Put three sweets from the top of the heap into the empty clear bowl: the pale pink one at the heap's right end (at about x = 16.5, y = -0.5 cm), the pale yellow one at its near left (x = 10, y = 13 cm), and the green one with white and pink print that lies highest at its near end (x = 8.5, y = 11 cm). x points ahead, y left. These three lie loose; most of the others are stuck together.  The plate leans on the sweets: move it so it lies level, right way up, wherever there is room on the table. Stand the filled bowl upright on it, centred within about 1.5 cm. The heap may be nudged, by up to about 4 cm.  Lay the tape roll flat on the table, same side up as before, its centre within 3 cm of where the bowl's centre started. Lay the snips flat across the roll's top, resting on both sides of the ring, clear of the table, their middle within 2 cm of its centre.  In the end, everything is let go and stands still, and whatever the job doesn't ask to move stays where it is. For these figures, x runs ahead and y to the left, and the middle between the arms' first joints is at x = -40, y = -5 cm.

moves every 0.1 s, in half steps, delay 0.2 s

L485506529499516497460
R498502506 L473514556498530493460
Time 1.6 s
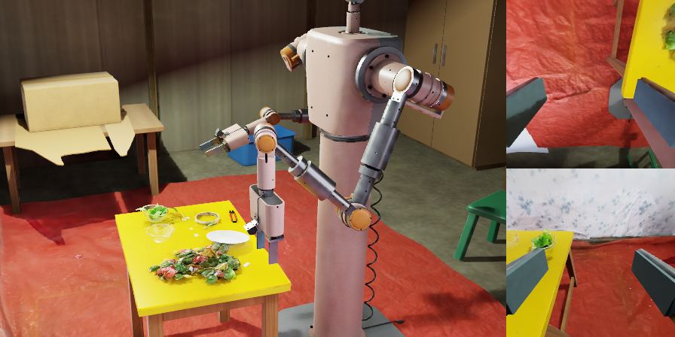C520 R452686786411534469467500594078e591664849 L509690586501600500466500594078e568669600

R498502506 L458520585498544489477
L447524602496554488500
L445526610494556487500
L447526608494556487500
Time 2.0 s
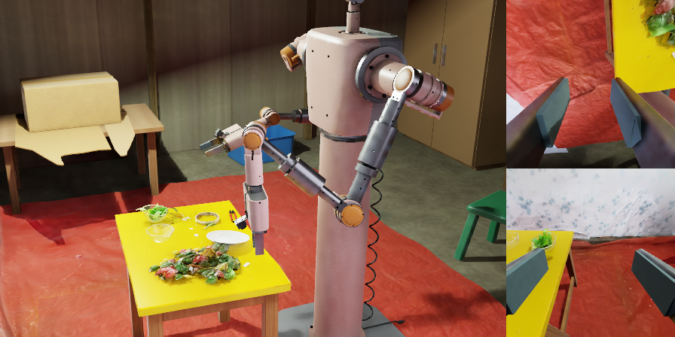C520 R452686786411534469467500594078e591664849 L502692599506600498491503600036e563667603

L445524610496558488500e440462523
L445524608494556487500e434452523
L446524606494556487500
L444524605494556487500
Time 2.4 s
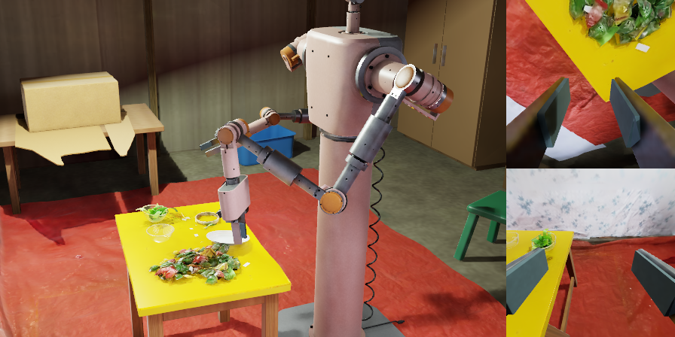C520 R452686786411534469467500594078e591664849 L490697623512599491534504594035e551661610

L451524593494556487500
L460524579494554487500e444440543
L477546545496528492500e470468523
L489568513496506499500
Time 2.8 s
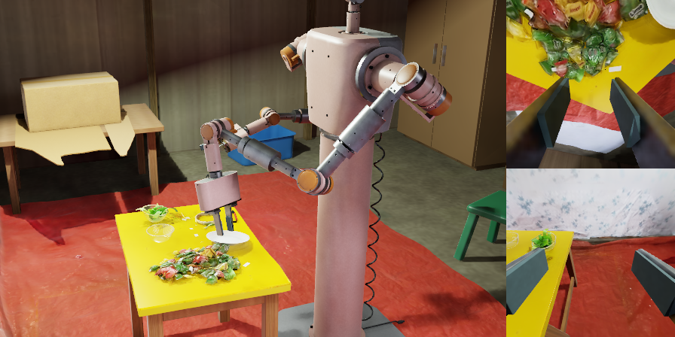C520 R452686786411534469467500594078e591664849 L479702644515597482571502571035e539651619

L500560496
L506542489
L505522491
L504510495
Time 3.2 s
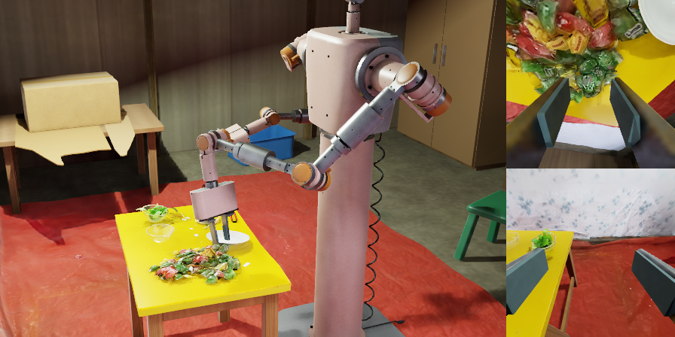C520 R452686786411534469467500594078e591664849 L477712648515597480576502565035e536648622

L501506496
L501504496
L501504496
L503504499
L503504499
L501504496
L501504496
L503504499
L503504499
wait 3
L504526489500502500500
L508550479501504498500
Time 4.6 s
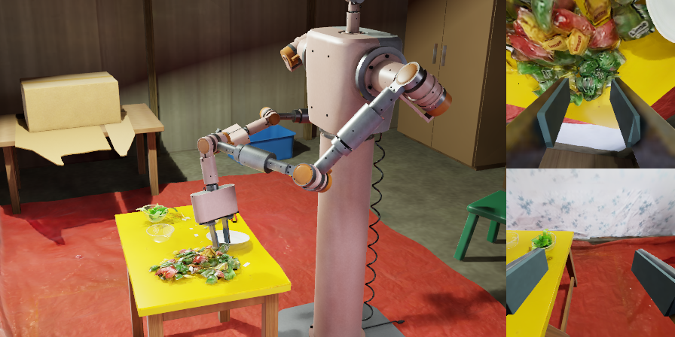C520 R452686786411534469467500594078e591664849 L477713647515597480576502565035e537649622

L507546481
L504532489
L503522492
L501518496
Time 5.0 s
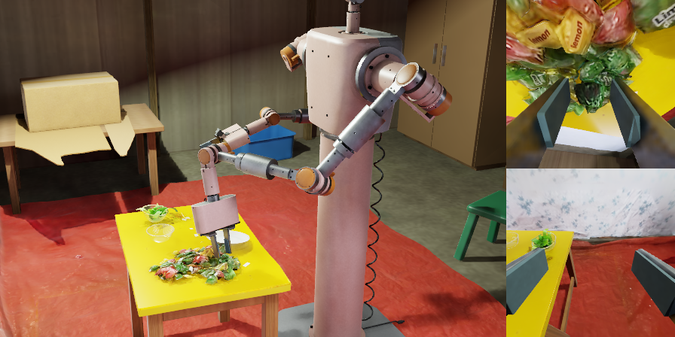C520 R452686786411534469467500594078e591664849 L478721644515597480577501564035e538651620

L501512496500500500495
L503506499500500500495
L500502500500500500495
L500500500500500500495
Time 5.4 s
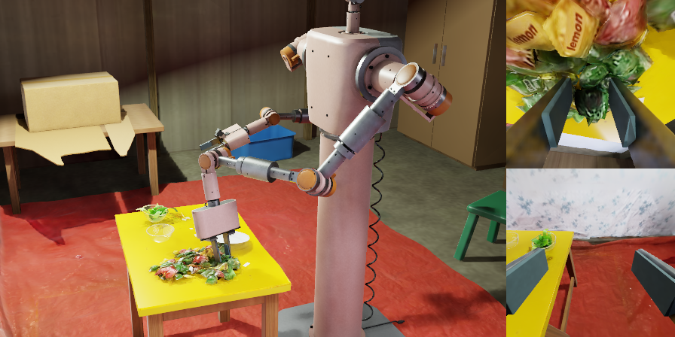C520 R452686786411534469467500594078e591664849 L478724643515597480577501564031e539652620

L500500500499500502495
L499500497499500502495
L499502497500500500495
L498502499500500500495
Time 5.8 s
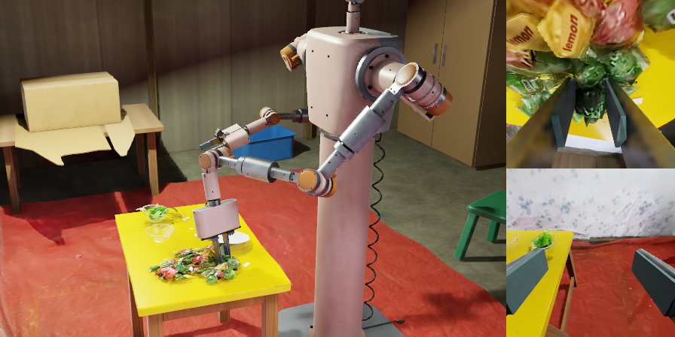C520 R452686786411534469467500594078e591664849 L478724644515597480577501564024e539652620

L499500497500500500495
L499500497500500500495
L499500497500500500509
hold
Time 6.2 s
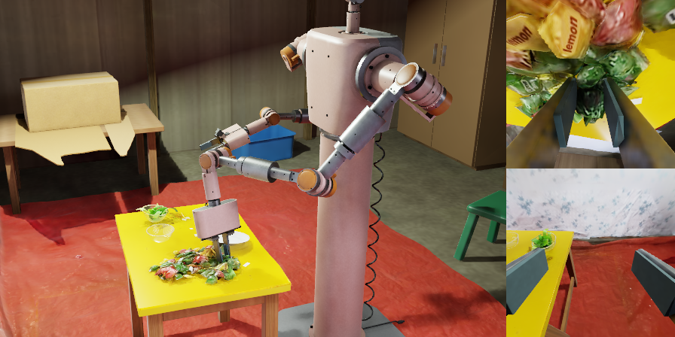C520 R452686786411534469467500594078e591664849 L478724644515597480577501564022e539652620

hold
hold
L498488499
L498476499
L500444500
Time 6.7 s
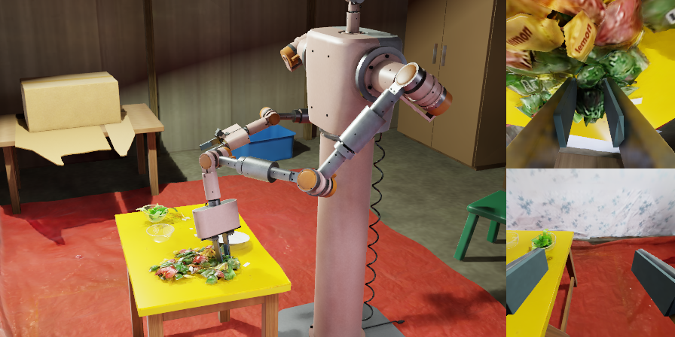C520 R452686786411534469467500594078e591664849 L479724643515597480577501564022e539652620

L497416503
L476424519508494512500
L457440535515486523500
L443468549522478532500
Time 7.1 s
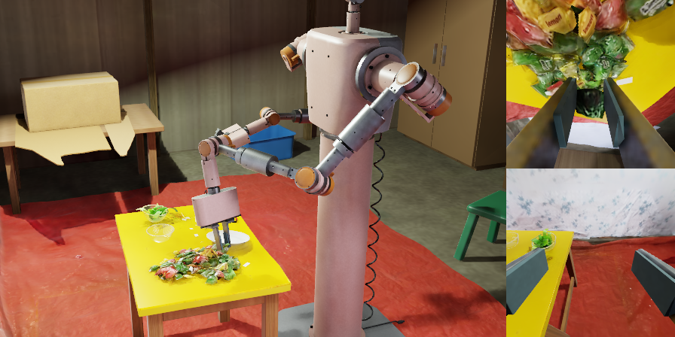C520 R452686786411534469467500594078e591664849 L478712643515597480576502565022e538650618

L434490559528474540500
L430500564531472543500
L427504565532472542500e532532488
L426504567530472541500e531530490
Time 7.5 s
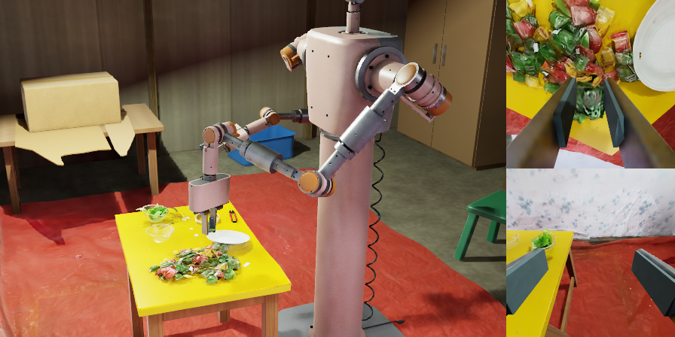C520 R452686786411534469467500594078e591664849 L465706654491600498563507578022e541653618

L428504563529472543500
L435506559529472543500
L441508555530472541500
L434522563518484526500e504508529
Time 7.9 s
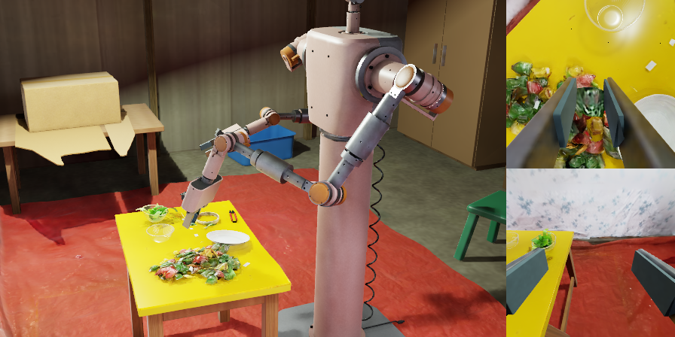C520 R452686786411534469467500594078e591664849 L448706667458590514541505591022e547660619

L426534573507496509500e456468544
L430532562
L442528553
L470516529
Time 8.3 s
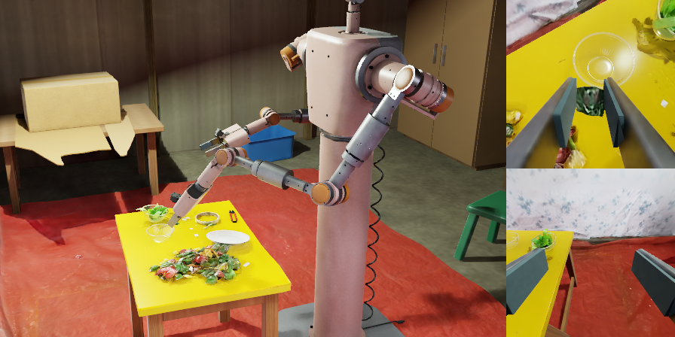C520 R452686786411534469467500594078e591664849 L434711680443580519531499595023e549662626

L492502510e489488502
Le495494492
hold
hold
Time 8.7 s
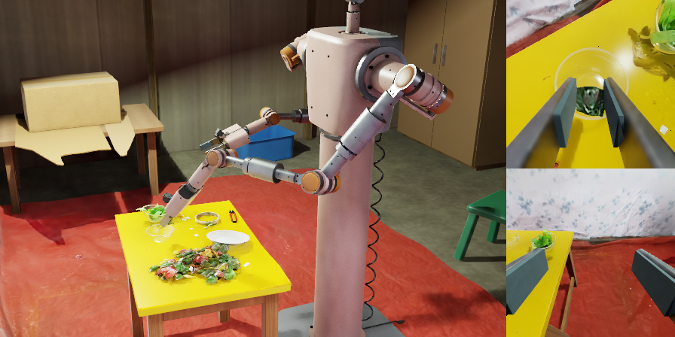C520 R452686786411534469467500594078e591664849 L428714686443580519531499595023e543657632

hold
L486524508
L474548514500498500500
L479548509
L487536501
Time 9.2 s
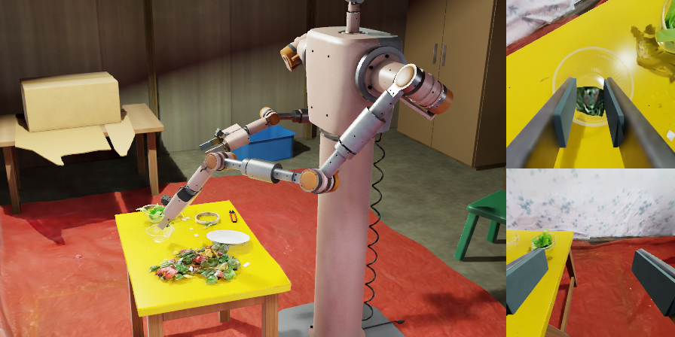C520 R452686786411534469467500594078e591664849 L426717687443580519530499595023e541655632

L494520500497500501514
L496506499497500501508
hold
hold
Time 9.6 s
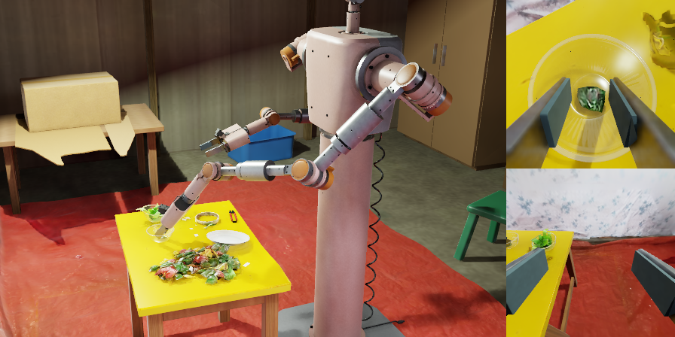C520 R452686786411534469467500594078e591664849 L424724687443580518529500596032e536649631

hold
hold
L510468497
L517436495
L533426480501494498509
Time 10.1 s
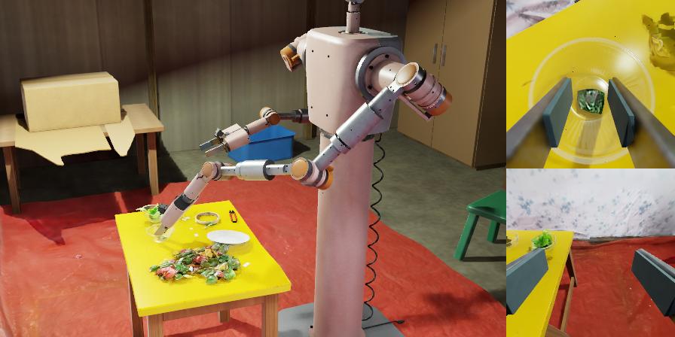C520 R452686786411534469467500594078e591664849 L424723687443580518529500596031e536649630

L545428463501486496509e539546474
L549456454502466490500e541550515
L547484453504444484500
L553494449500442483500
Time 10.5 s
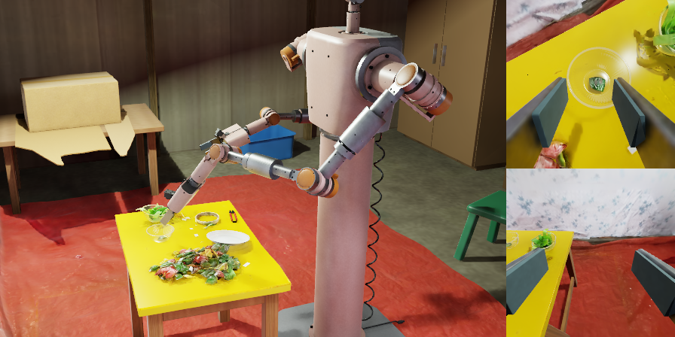C520 R452686786411534469467500594078e591664849 L431709682443581512520499598039e540654625

L558498442500444483500
L558498440500444483500
L558498440500444483500
L558498440500444483500
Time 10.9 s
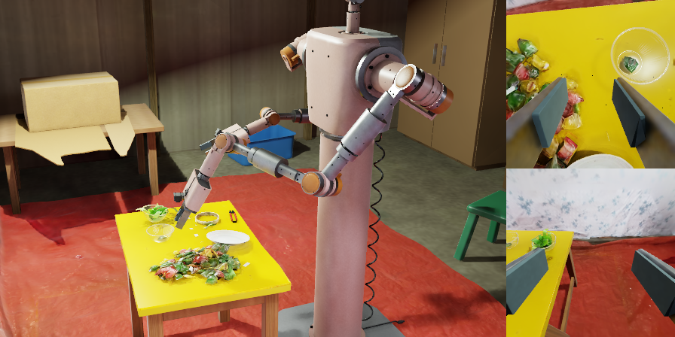C520 R452686786411534469467500594078e591664849 L443708669454588490476498597039e543658630

L558500440500444483500e489488494
L556498442500444483500
L553496443500444483500
L559498439501456485500
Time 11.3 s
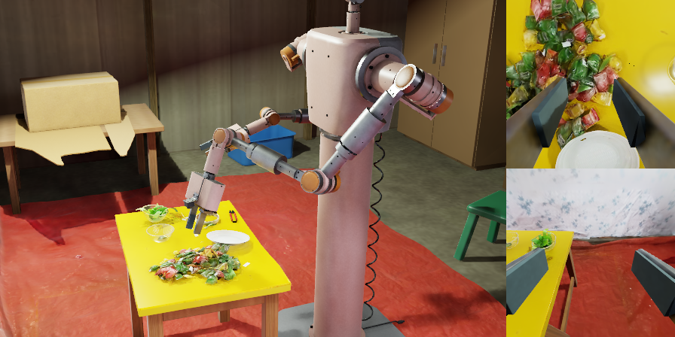C520 R452686786411534469467500594078e591664849 L456708657473593475437503578039e543657632

L563498434500470489500
L574502421500486496500e537532422
L581506413e556542399
L561532433
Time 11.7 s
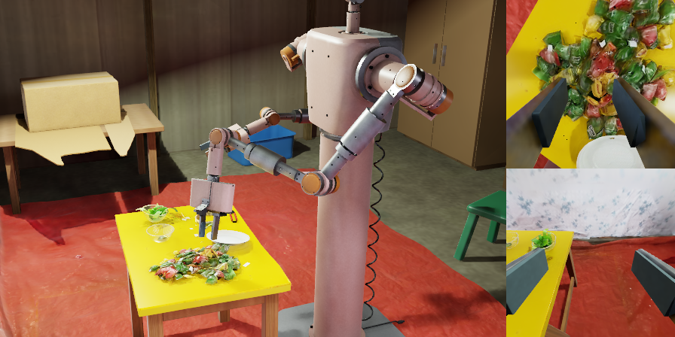C520 R452686786411534469467500594078e591664849 L468707643490595470418509556039e544658627

L535556464
L515550488
L502536501
L499518504
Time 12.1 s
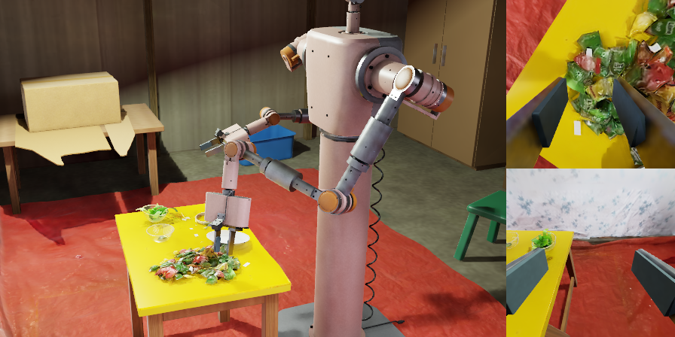C520 R452686786411534469467500594078e591664849 L479714632490595470418510556039e553665615

L500506500
hold
hold
L497520508
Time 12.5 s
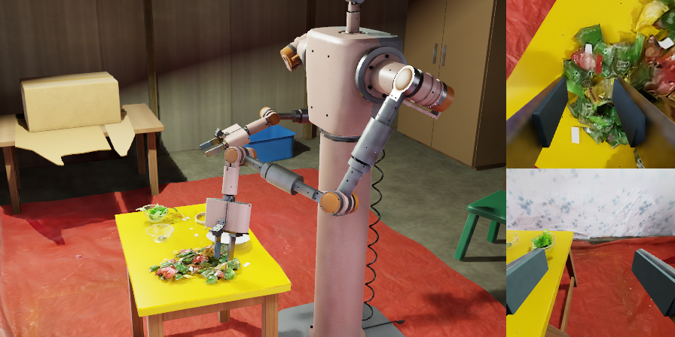C520 R452686786411534469467500594078e591664849 L479717632490595470418510556039e555666615

L493538512500498500500
L497536509
L498524506
L499518504
L499516504
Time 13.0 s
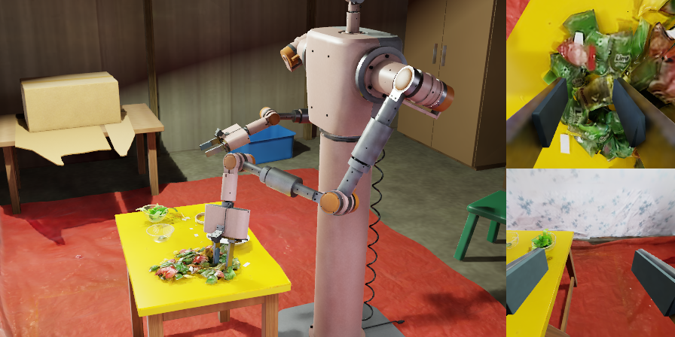C520 R452686786411534469467500594078e591664849 L478723634491595469417510555039e555666617

L499510502500500500495
L500504500498500499495
L500502500500500500495
L499500502500500500495
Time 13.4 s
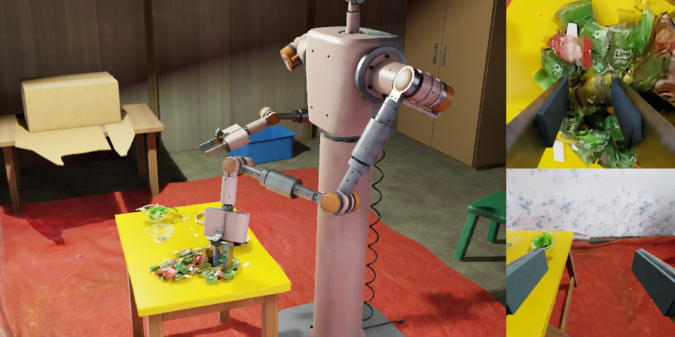C520 R452686786411534469467500594078e591664849 L477726635491595469417510555035e555667617

L500500500500500500495
L501500498500500500495
L500500500500500500495
L500500500500500500495
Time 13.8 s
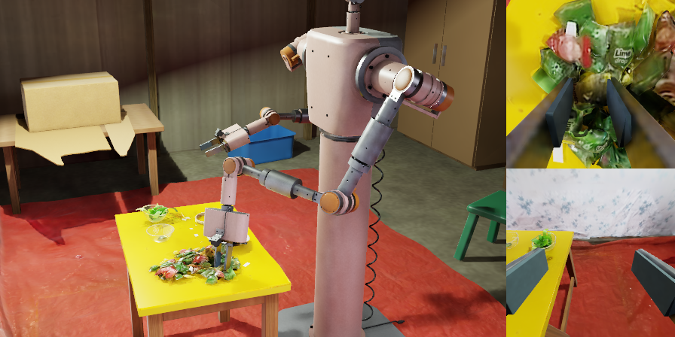C520 R452686786411534469467500594078e591664849 L477726635491595469417510555028e555666618

L500500500500500500495
L500486500500500500508
L500472500
L499436502
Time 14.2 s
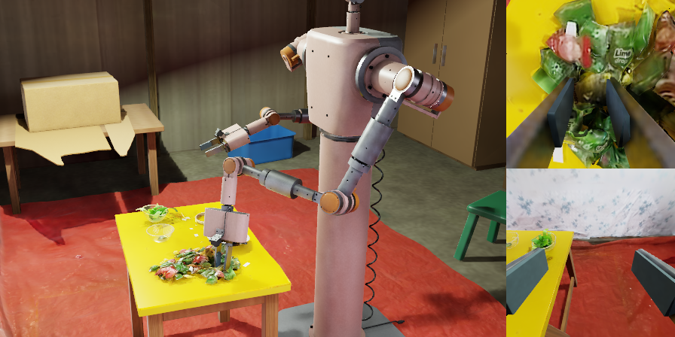C520 R452686786411534469467500594078e591664849 L477726635491595469417510555027e555666618

L497404503
L478416520500516506500
L463438536500530513500
L453468547498544518500
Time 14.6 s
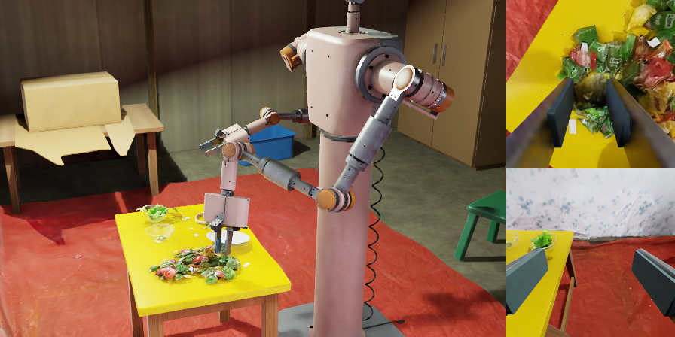C520 R452686786411534469467500594078e591664849 L477712635490594469419510557027e552664617

L446490555498556523500
L445500556498558523500
L444502558498558523500e522516493
L442502560497558525500e527524502
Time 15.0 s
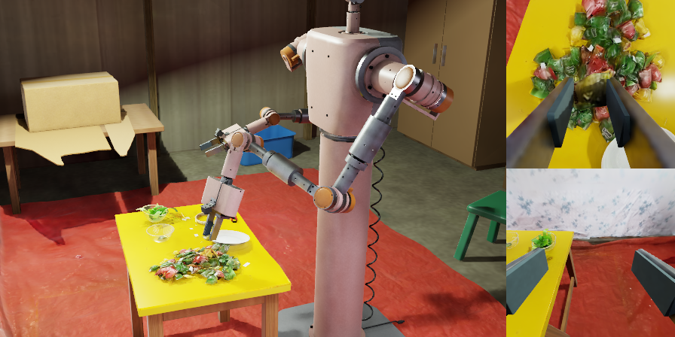C520 R452686786411534469467500594078e591664849 L466706646467591476443501582027e551663614

L443504562498556523500
L444504560498556523500
L442504560498558523500e519512494
L448506553498558523500e523518500
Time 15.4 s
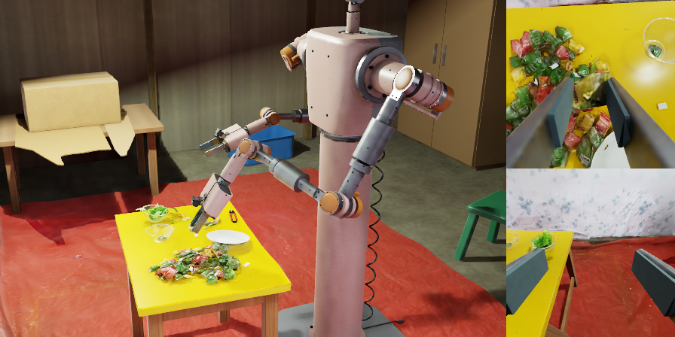C520 R452686786411534469467500594078e591664849 L453706660444583495485496599027e555665611

L454508549501554522500
L442520560500534513500
L426530573500512504500e464492587
L432530573e467494607
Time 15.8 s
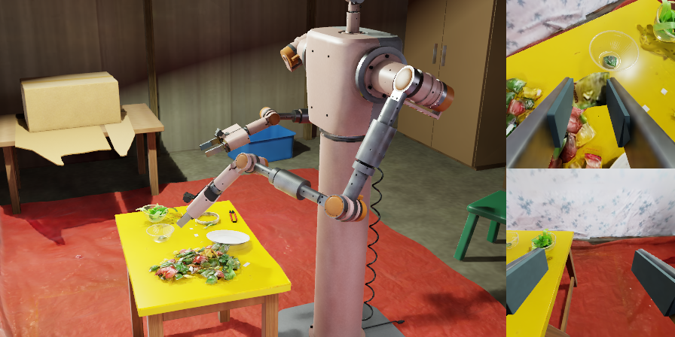C520 R452686786411534469467500594078e591664849 L442708672434573519526499596027e556665610

L443528567
L470520534
L492504510
hold
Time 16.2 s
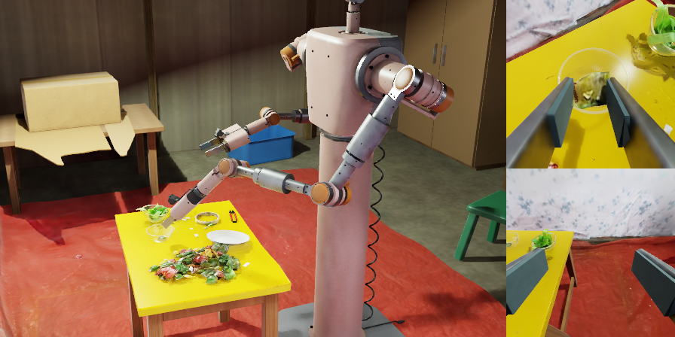C520 R452686786411534469467500594078e591664849 L430714685434572521530499595027e549663625

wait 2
L482510504
L462518510
L462530510
L467540509499500502500
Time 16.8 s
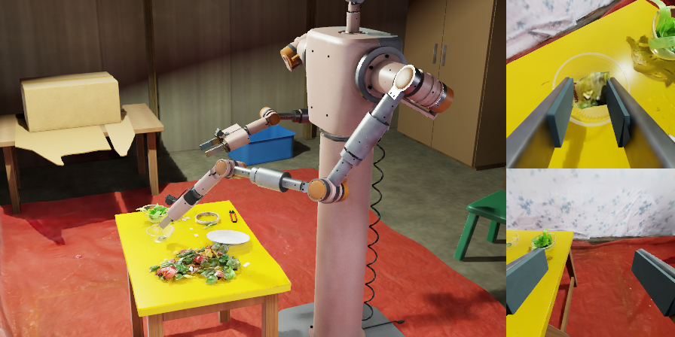C520 R452686786411534469467500594078e591664849 L426715686434572521530500595027e547661628

L479534505
L490524503
L495512502498502499514
L497506501498502499508
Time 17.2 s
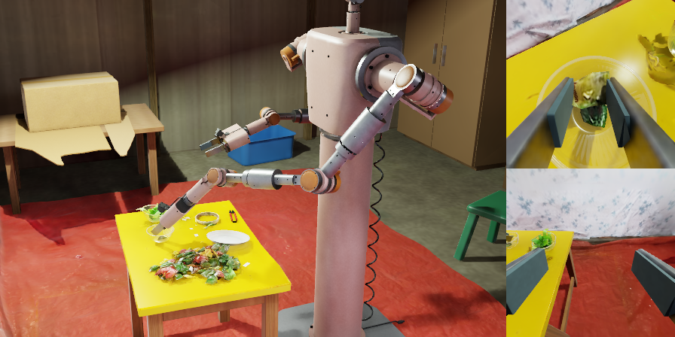C520 R452686786411534469467500594078e591664849 L420722688433571521530500596027e542656633

hold
hold
hold
hold
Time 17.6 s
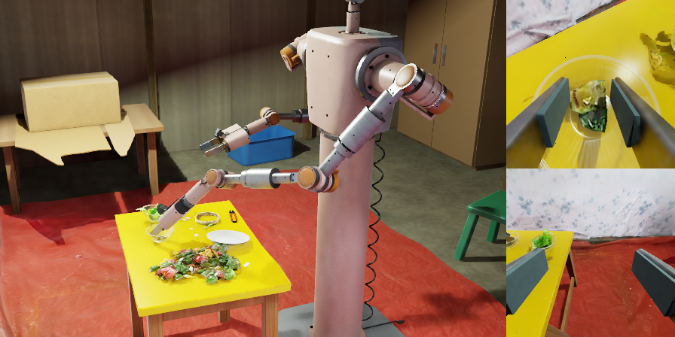C520 R452686786411534469467500594078e591664849 L420723688433572521530500595035e541655632

L510472497
L519442494
L542430486499504497495
L561430478498508495495e537534452
L581456470488522485495e528520446
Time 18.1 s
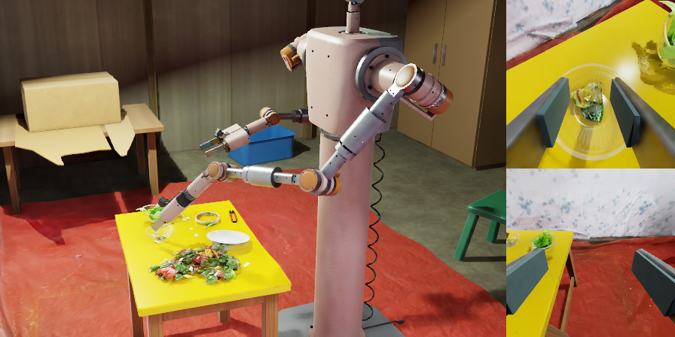C520 R452686786411534469467500594078e591664849 L423715687434572521531500595034e542656627

L594484464484534475495
L603496459481538472495
L607500454480538473495e512498451
L608498455480540473495e516506468
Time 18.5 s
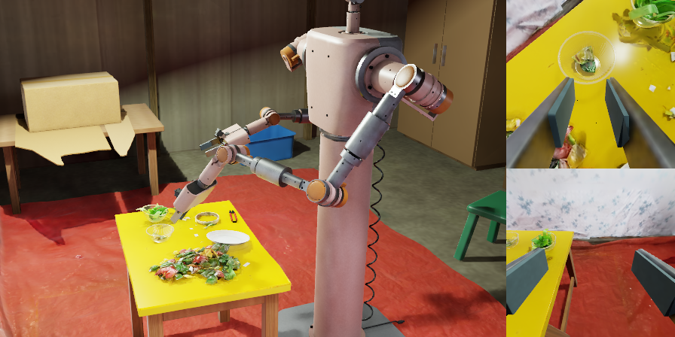C520 R452686786411534469467500594078e591664849 L441709681449583525549504587025e546658615

L610498457481538472495
L604502460481538472495
L596502461478540473495e498496493
L596514459487524484495e539532493
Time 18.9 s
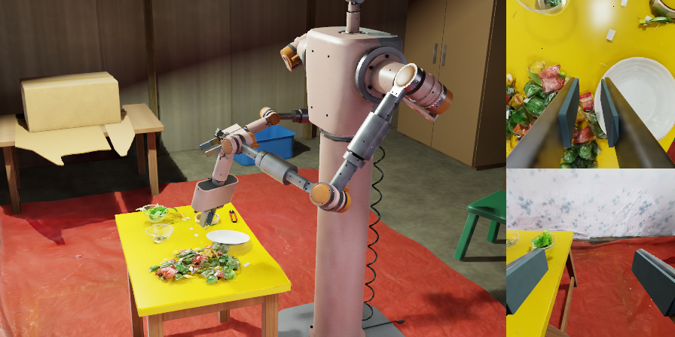C520 R452686786411534469467500594078e591664849 L465709672475594523574503567017e548658607

L599526464498506493495
L586534468499500497495
L570532473e575552494
L540518485e548538509
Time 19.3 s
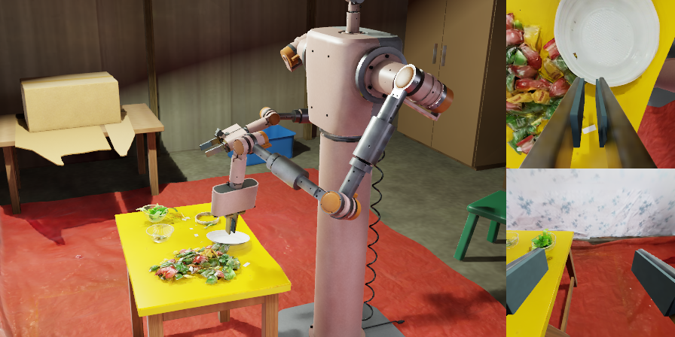C520 R452686786411534469467500594078e591664849 L484712664488598518583500555007e555662602

L511506498
hold
hold
hold
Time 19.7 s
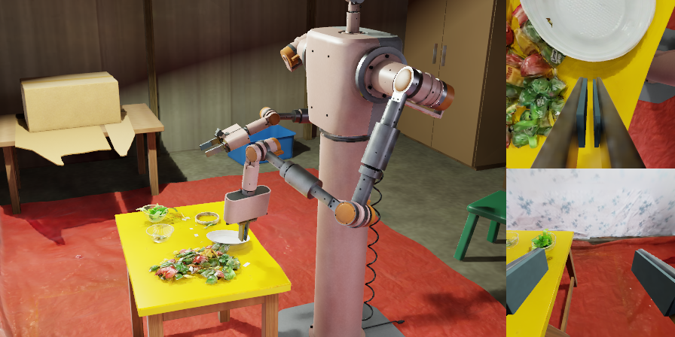C520 R452686786411534469467500594078e591664849 L492716661488598517584500555004e563668602

L499534504
L497566508501502498500
L494562515e518524539
L488544521e512522549
L482522532
L480508537
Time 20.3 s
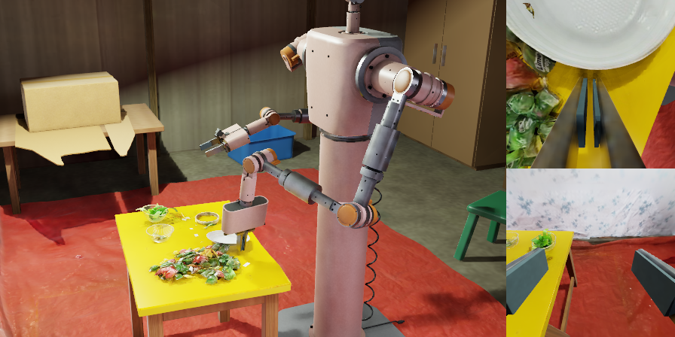C520 R452686786411534469467500594078e591664849 L490726663489598517584500554004e565670606

L477502539
L476500536
L486500520e492500527
L497500508e503504514
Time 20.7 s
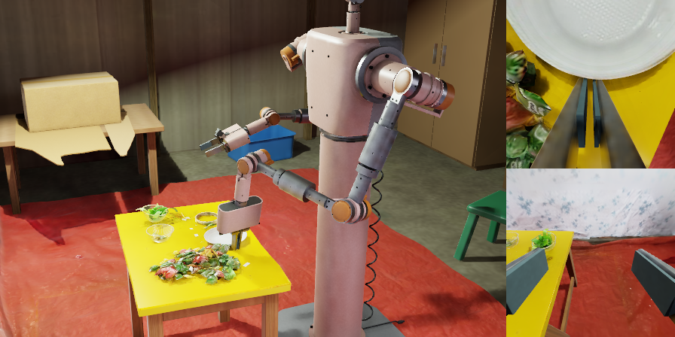C520 R452686786411534469467500594078e591664849 L486728671489598518584500555004e562671613

hold
hold
hold
R502506465501496496460 L505470493
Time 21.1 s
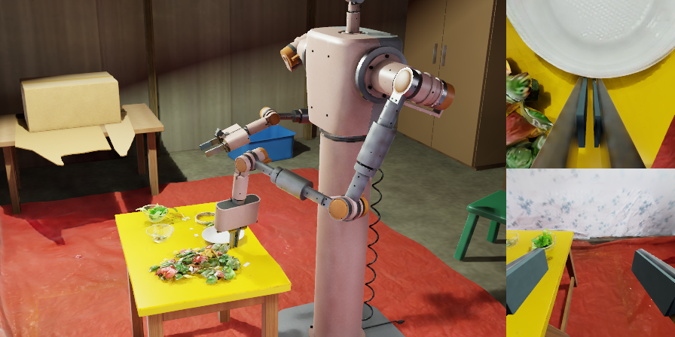C520 R452686786411534469467500594078e591664848 L484728672489598518584500554004e561670616

R505514429503492492460 L509440486
R505518393503486491474 L513414471
R507520372502484488493 L518398458
R507518366502484488500 L526420429
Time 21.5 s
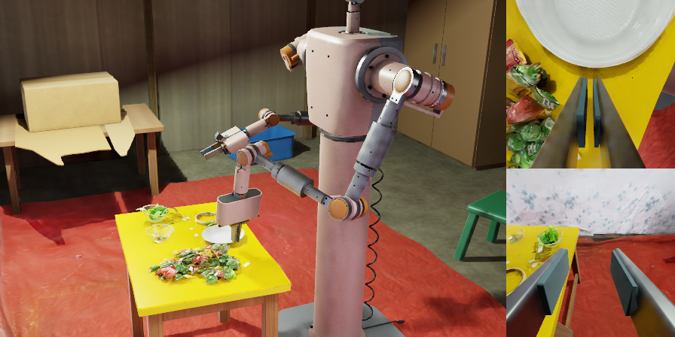C520 R453688777414538466463500593036e588668843 L486720670489598517584500554004e561670614

R507518366502484488500 L533448404
R505520365502484488500 L538466390
R506520364504484489500e456530400 L540472387
R508520364504484489500e452524405 L540474385
